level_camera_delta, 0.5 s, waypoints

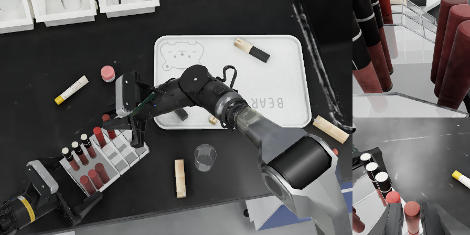R -138 843 381, -84 53 -6, -9 -2 100, 15. L -210 942 280, 68 41 60, 66 -1 -75, 93. Camera 968, 0 91 41, 100 0 0

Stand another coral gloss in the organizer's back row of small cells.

R501516496498499500485 L500500500500500500490
